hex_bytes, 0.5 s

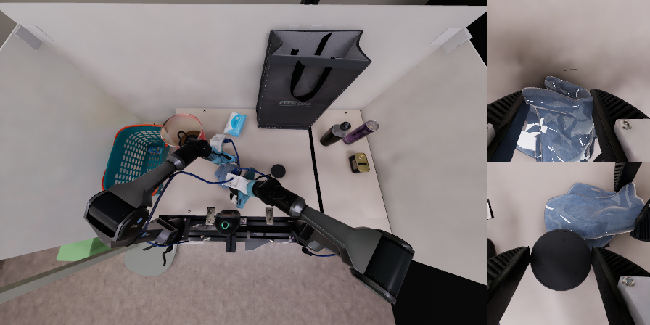R -34 624 74, -46 88 16, 32 0 95, 74. L -75 651 194, 35 93 7, 92 -33 -22, 70. Camera 690, 0 96 28, 100 0 0

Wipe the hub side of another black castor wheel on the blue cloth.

81280B8007F07F67F86B480080080080080080085A
